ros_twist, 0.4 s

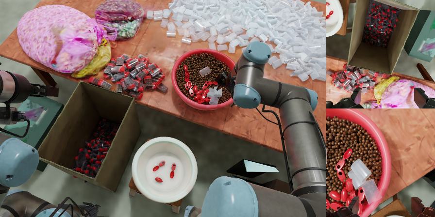R 526 -272 186, 5 4 -100, -78 -63 -6, 88. L 377 357 407, 45 -1 -89, 0 100 -1, 88. Camera 51 -22 1014, 44 1 -90, 6 -100 2

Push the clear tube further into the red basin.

right_twist: {linear: {x: 0.011, y: 0.039, z: -0.059}, angular: {x: -0.05, y: 0.06, z: 0.44}}
right_gripper: {position: 0.088}
left_twist: {linear: {x: 0.000, y: 0.000, z: 0.000}, angular: {x: 0.00, y: 0.00, z: 0.00}}
left_gripper: {position: 0.088}
